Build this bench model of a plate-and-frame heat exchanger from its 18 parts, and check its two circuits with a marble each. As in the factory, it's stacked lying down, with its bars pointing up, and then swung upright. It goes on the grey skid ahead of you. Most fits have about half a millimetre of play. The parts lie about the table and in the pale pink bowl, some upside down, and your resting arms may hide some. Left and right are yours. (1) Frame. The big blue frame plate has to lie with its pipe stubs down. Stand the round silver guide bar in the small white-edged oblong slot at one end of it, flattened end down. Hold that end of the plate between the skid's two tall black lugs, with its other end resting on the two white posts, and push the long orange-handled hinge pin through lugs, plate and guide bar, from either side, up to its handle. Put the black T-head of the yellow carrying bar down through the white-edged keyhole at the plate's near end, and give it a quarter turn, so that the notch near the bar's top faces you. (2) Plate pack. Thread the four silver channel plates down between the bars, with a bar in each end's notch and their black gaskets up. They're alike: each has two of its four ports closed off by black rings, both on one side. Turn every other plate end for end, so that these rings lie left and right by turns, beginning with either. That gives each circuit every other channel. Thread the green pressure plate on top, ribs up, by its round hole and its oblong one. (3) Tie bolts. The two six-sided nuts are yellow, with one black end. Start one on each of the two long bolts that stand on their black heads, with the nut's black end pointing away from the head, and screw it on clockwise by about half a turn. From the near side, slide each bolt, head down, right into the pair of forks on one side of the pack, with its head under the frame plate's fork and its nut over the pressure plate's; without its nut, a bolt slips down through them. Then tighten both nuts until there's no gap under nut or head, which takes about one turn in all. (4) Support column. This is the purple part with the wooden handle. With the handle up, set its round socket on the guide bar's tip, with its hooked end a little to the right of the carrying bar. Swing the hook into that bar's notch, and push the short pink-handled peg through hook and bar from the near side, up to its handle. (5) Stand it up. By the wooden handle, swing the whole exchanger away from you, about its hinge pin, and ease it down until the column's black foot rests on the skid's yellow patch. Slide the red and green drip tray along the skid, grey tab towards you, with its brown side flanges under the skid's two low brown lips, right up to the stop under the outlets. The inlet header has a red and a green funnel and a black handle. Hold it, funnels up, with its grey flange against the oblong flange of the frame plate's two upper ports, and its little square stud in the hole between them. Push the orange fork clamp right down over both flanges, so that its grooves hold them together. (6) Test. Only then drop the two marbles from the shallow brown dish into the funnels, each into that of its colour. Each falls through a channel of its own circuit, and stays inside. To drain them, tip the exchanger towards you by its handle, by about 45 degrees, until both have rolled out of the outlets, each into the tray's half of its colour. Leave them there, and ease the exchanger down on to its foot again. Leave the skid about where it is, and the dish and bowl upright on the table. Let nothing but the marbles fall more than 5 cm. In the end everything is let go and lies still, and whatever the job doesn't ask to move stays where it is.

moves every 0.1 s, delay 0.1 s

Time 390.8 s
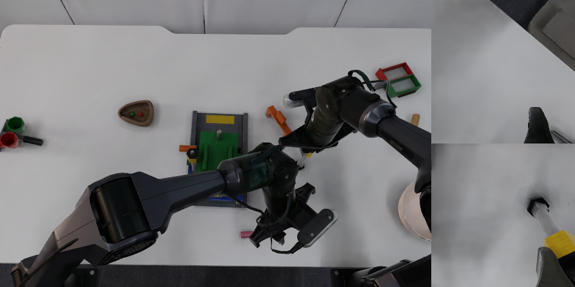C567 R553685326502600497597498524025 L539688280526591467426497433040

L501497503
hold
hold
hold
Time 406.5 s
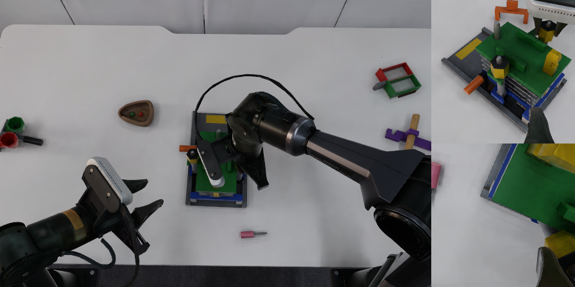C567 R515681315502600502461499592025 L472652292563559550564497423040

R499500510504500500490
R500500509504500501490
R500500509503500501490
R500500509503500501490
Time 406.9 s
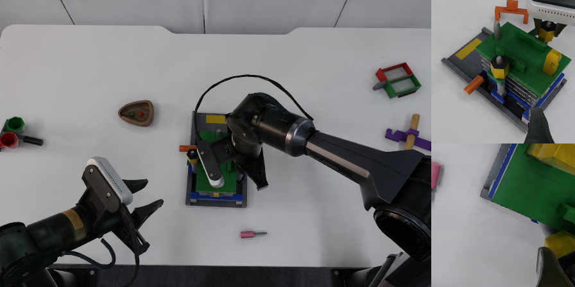C567 R515681315502600503461498592025 L472652292563559550564497423040

R500500509503500501490
R500500508
R500500508
R500500508
R500500508
R500500509
R499500503501500501490
R499500499500500501490
R499500496499500500490
R499500494498499500490
R499500491497499500490
R499500490497499500490
R499500488496500501490
R498501485495500501490
R498500485495500501490
R498500486496500501490
R499501486496500501490
R498501486495500500490
R498500486495500500490
R498500486495500500490
R499500487496500500490
R500500489496500500490
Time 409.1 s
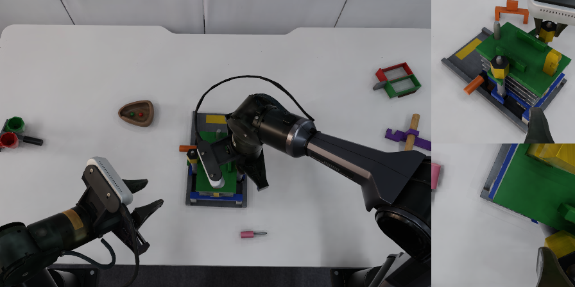C567 R515681315501600503462498592025 L472652292563559550564497423040

R500500490496500500490
R500500493
R501500495
R501500497
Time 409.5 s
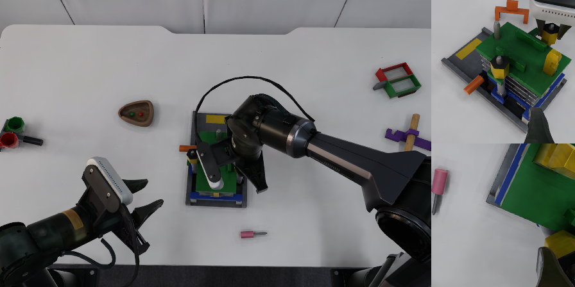C567 R515681313501600500462500593025 L472652292563559550564497423040

R501500498
hold
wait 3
R505501498500505500490
R509501496500508500490
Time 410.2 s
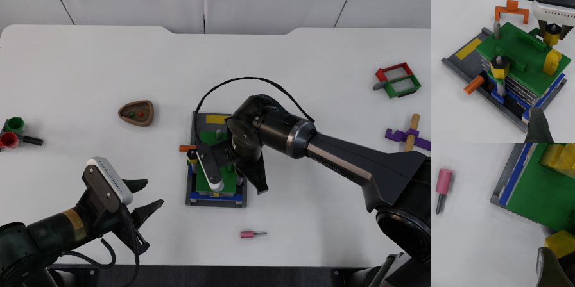C567 R515681312501600499462501592025 L472652292563559550564497423040

R511501496501510500490
R509501498501511501490
R508501500501510501490
R506501502502509502490
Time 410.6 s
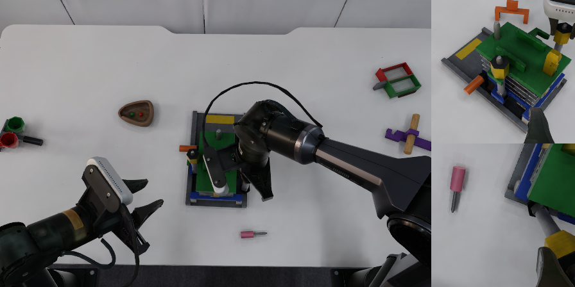C567 R519681309503600498470503595025 L472652292563559550564497423040

R506501502502509502490
R505501502502509502490
R503500503502507501490
R500500505502504501490
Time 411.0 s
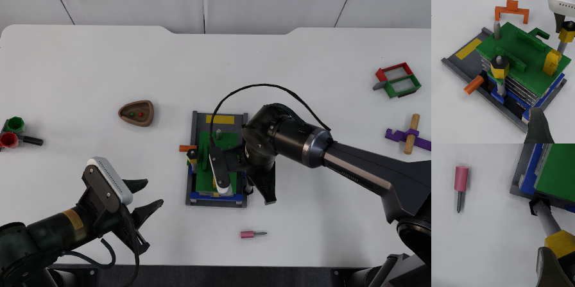C567 R521681307502600498476503597025 L472652292563559550564497423040

R499500505502503501490
R499500505
R499500506
R499500506
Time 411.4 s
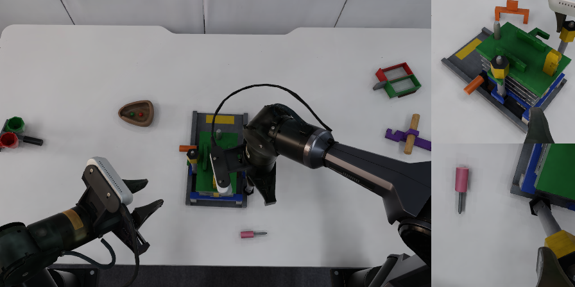C567 R521681308502600498478502597025 L472652292563559550564497423040

R499500505
R499500504
R499500502
hold
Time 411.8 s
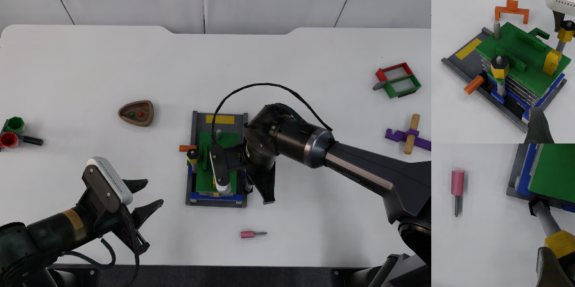C567 R521681308501600499479501598025 L472652292563559550564497423040

R497500502
R493500503499499500490
R489500504
R487500504
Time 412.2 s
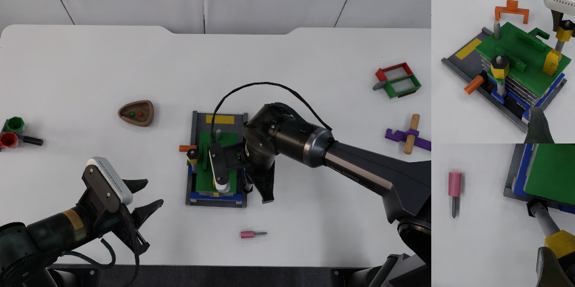C567 R519681310500600500479500598025 L472652292563559550564497423040

R486501504
R487501502
R491501503
R496501505
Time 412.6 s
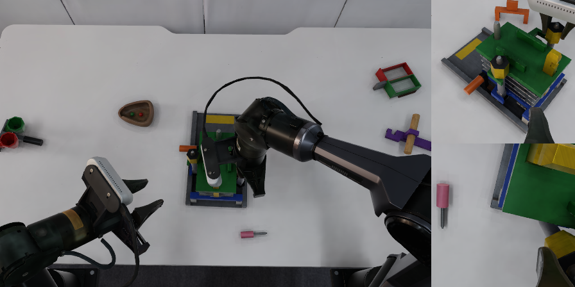C567 R515681312499600501479499598025 L472652292563559550564497423040

R499501506
R500501507
R500501508500499499490
R500501508502499499490
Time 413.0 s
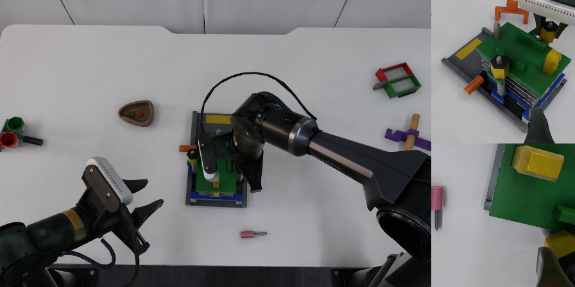C567 R515681315500600501480499598025 L472652292563559550564497423040

R500501508503498499490
R499501510504499499490
R500501512506499499490
R499501512506499499490
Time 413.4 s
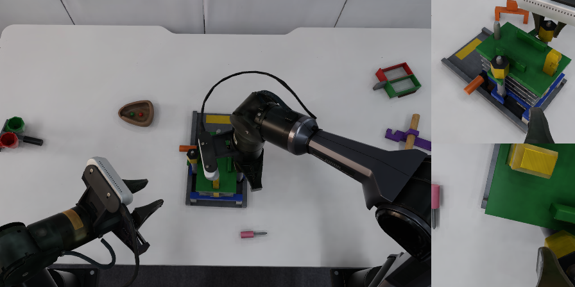C567 R515681315501600501480499598025 L472652292563559550564497423040

R499501512505499500490
R500501512505499500490
R500501512505499500490
R500501512505499500490
R500501513505499500490
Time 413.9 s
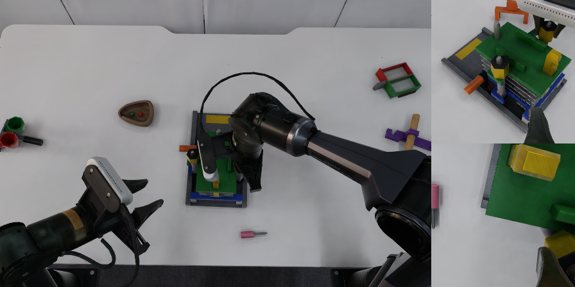C567 R515681315501600502480498598025 L472652292563559550564497423040

R500501512504499500490
R500501511504499501490
R500501511504499501490
R499501511503499501490
R499500511503499501490
R500500510504500501490
R500501511504500501490
R499501511503500501490
R499500510503499501490
R499500511504499501490
R500500511504500501490
R499501504501500501490
R498501499500499501490
R498501496499499501490
R498501494498500501490
R498501492497500501490
R498500491497500501490
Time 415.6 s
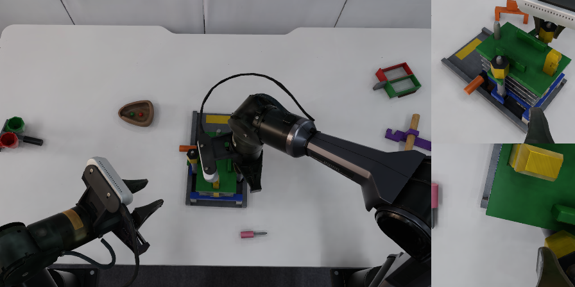C567 R515681315501600502479498598025 L472652292563559550564497423040

R498500488496500501490
R499500486495500501490
R499500484495500500490
R499499484495500500490
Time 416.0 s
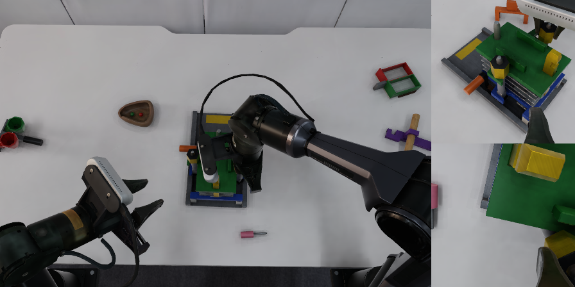C567 R515682315501600503479498598025 L472652292563559550564497423040

R499499485495500500490
R500498485495500500490
R500499485495500500490
R500498485495500500490
R500498485495500500490
R500499487495500500490
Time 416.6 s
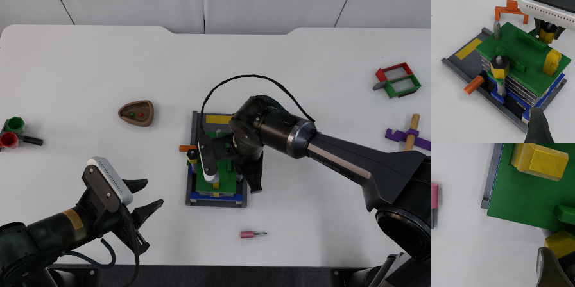C567 R515681314501600502479498598025 L472652292563559550564497423040

R499499489496500500490
R500500492497499499490
R501500495
R501500498
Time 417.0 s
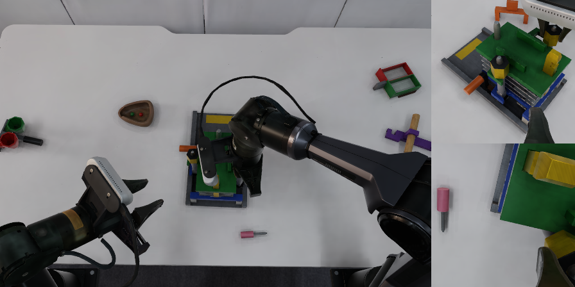C567 R515681312501600499479501598025 L472652292563559550564497423040

hold
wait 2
R500500501500504501490
R499500502500509501490
R500500503500511501490
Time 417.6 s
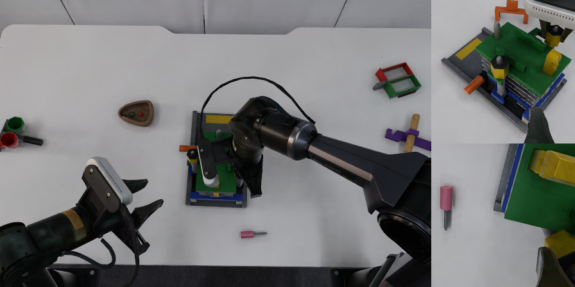C567 R515681311501600499480501598025 L472652292563559550564497423040

R500499505500512501490
R501500507500508501490
R501499509500505500490
R501499512501503500490
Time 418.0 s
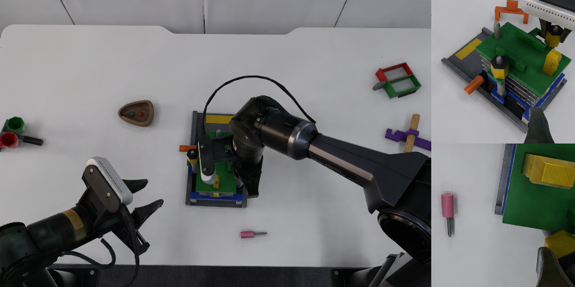C567 R515681312500600498488502599025 L472652292563559550564497423040

R500499513
R499501514502502500490
R499501515504502500490
R499501515506502500490
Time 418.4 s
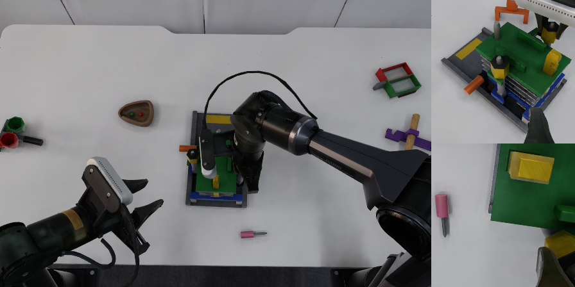C567 R515681314500600499489501599025 L472652292563559550564497423040

R499501516507502500490
R499501517508502500490
R499501515507501500490
R499501515507501500490
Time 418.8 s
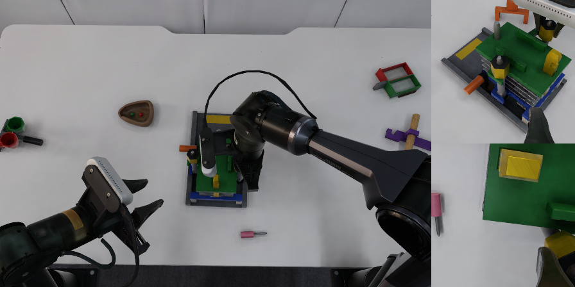C567 R515681315501600501490499599025 L472652292563559550564497423040

R499501514506501501490
R499501514506501501490
R499501515506501501490
R499501515505501501490
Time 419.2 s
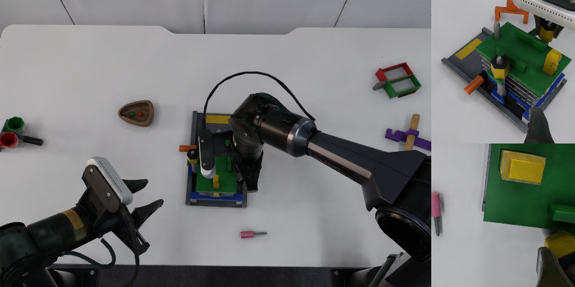C567 R515681315502600502490498599025 L472652292563559550564497423040

R499501514505501501490
R499500513505500501490
R499500512504500501490
R499500512504500501490
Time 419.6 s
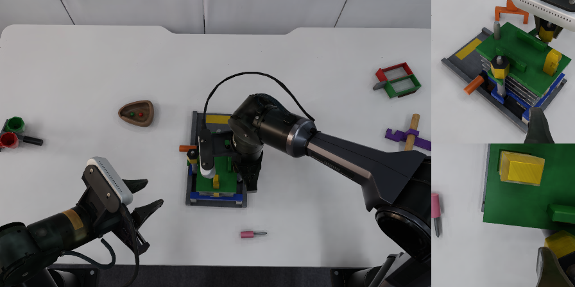C567 R515681315502600502491498600025 L472652292563559550564497423040

R499500512504500501490
R499500512504500501490
R499500512504500501490
R499500512504500501490
R499500512504500501490
R499500512504500501490
R499500512504500501490
R499500512504500501490
R498500506502500501490
R498500501500500501490
R498500498499500501490
R498500495498500501490
R498500493497500501490
R498500491497500501490
R498501489496499502490
R497501486495500502490
R497500486495500502490
R498499486495500501490
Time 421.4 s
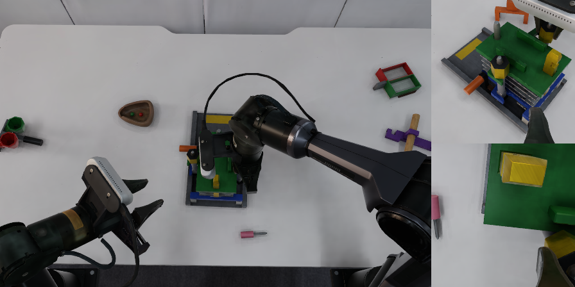C567 R515681315501600503491498600025 L472652292563559550564497423040

R498499487495500501490
R498498487495500501490
R498498487495500501490
R498498487495500501490
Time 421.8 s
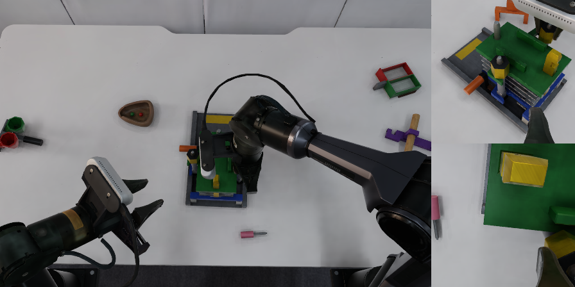C567 R515681314501600502491498600025 L472652292563559550564497423040

R499498488496499500490
R500499490497499500490
R501499493
R500500495
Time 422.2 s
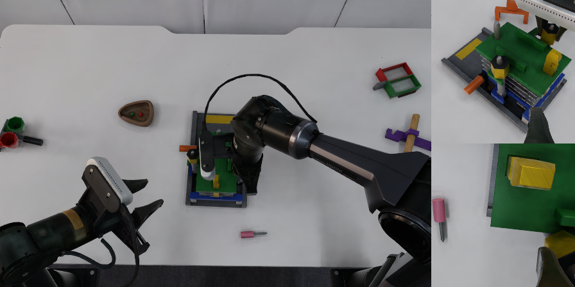C567 R515681313499600501491499600025 L472652292563559550564497423040

R500500496
R500500498
hold
hold
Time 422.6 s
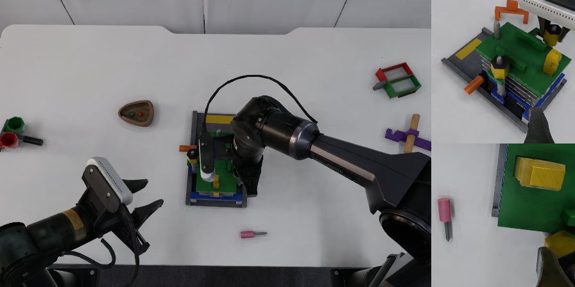C567 R515681312499600500491500600025 L472652292563559550564497423040

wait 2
R502500498500499500490
R504500495500498500490
R504500496
R503501498500491499490
R503501500501484499490
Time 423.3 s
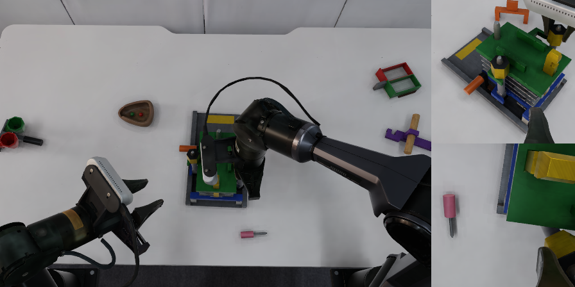C567 R516681311500600499487501599025 L472652292563559550564497423040

R502501500501478499490
R502501501501476499490
R502501501501476499490
R502501501501476498490
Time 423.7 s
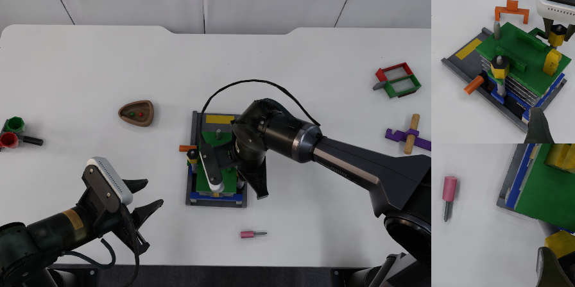C567 R516681310500600499463501593025 L472652292563559550564497423040

R502501501501476498490
R502501501500476498490
R502501502500476499490
R502501502501476499490
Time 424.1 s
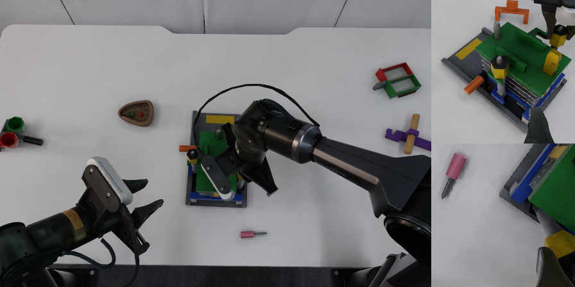C567 R516681310500600499440501580025 L472652292563559550564497423040

R501501503501477499490
R501501503501477499490
R501501503501476499490
R501501503501476498490
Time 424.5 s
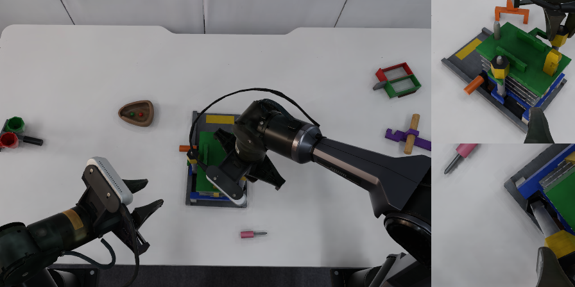C567 R517681310500600500421501561025 L472652292563559550564497423040

R501501503501484498490
R501501503500492499490
R501501503500497499490
R501501504
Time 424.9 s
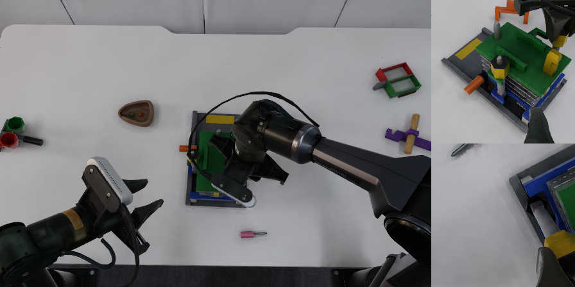C567 R517681310500600499413501550025 L472652292563559550564497423040

R501501504
R501501504
R501501503
R501502502
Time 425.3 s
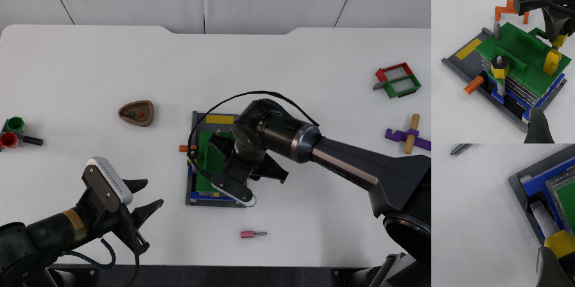C567 R516681310500600499413501549025 L472652292563559550564497423040

R501501502
hold
hold
hold
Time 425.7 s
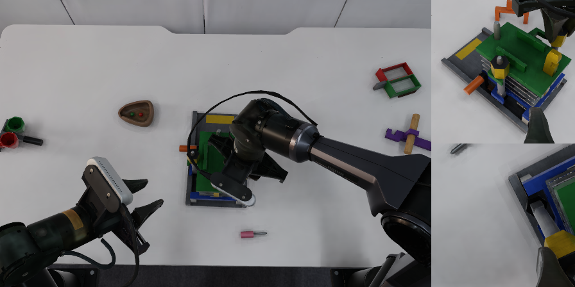C567 R516681310501600500413501549025 L472652292563559550564497423040

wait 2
R498500502501498500490
R495500504503495500490
R494500504503495501490
R496500504503497501490
R496500505503498501490
R496500504503499501490
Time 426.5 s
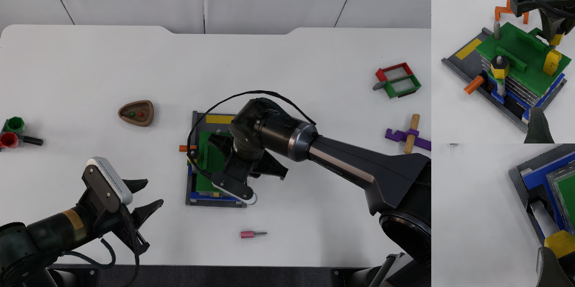C567 R517681312502600501411502546025 L472652292563559550564497423040

R496500502
R495500501
R495500501
R495500501
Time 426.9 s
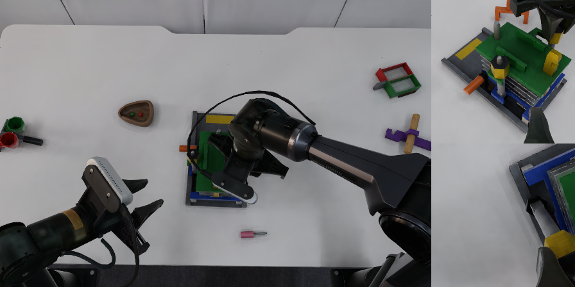C567 R517681312503600502411502545025 L472652292563559550564497423040

R495500501
R496500501
R498500500
hold
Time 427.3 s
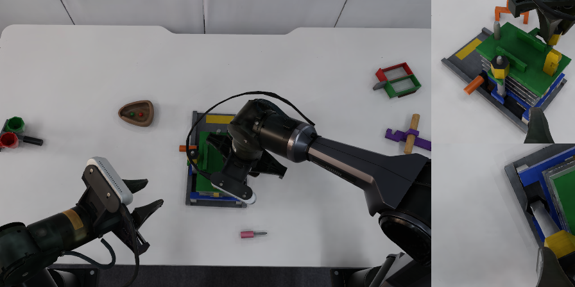C567 R516681312501600503411500545025 L472652292563559550564497423040

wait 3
R501500501499501500490
R501500502499502500490
R501500504
R500500506
R501499507
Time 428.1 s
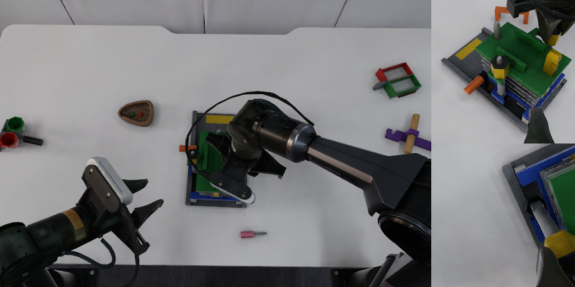C567 R515681313501600504411499545025 L472652292563559550564497423040

R502499508
R502499506
R501500503
hold
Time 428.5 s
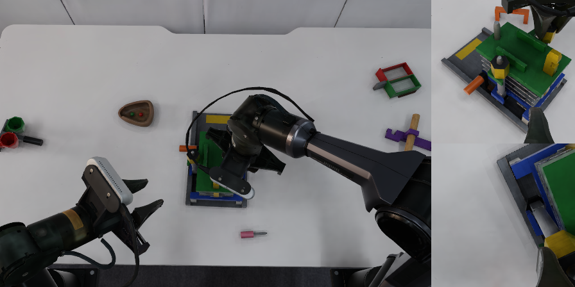C567 R515681315501600504412499547025 L472652292563559550564497423040

hold
hold
hold
hold
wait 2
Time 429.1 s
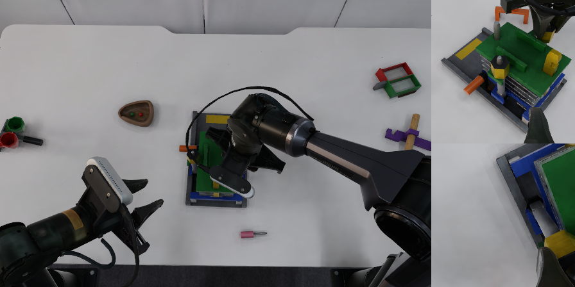C567 R515681315501600504411499546025 L472652292563559550564497423040

R501500501
R501500504500500499490
R501500506501500500490
R500499508
